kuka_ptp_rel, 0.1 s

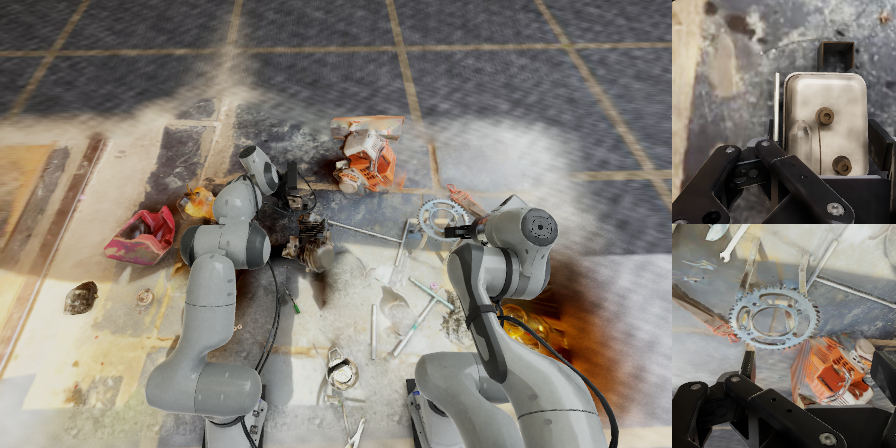R joints -4 -63 -7 -160 -2 127 -6, 353 -357 408, 50 1 -86, 0 100 1, 88. L joints -6 58 1 -70 -28 128 -79, 747 158 12, 0 -36 -93, -100 -2 1, 65. Camera -160 22 1253, 55 -3 -84, -4 -100 1

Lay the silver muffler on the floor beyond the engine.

L: PTP_REL {A1 0.02, A2 -0.14, A3 0.10, A4 0.18, A5 0.13, A6 -0.46, A7 -0.09}
L: GRIP(87.4)
